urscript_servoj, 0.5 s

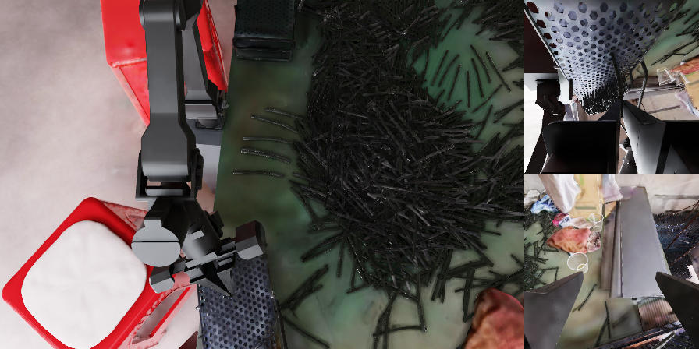R joints -1 70 73 -44 0 0, 352 -335 267, 75 -2 -66, -1 -100 1, 86. L joints -85 77 51 -14 -23 178, 102 -45 167, 46 -67 -58, 88 41 22, 2. Camera 153 -1 747, -2 26 -97, 100 9 0
servoj([-0.0109, 1.2232, 1.2764, -0.7719, 0.0047, -0.0021]) # right
rq_move(0) # right
servoj([-1.4803, 1.3383, 0.8967, -0.2456, -0.4086, 3.1031]) # left
rq_move(250) # left

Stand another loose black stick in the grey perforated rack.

servoj([-1.4738, 1.3429, 0.8611, -0.2019, -0.3964, 3.0984]) # left
rq_move(255) # left
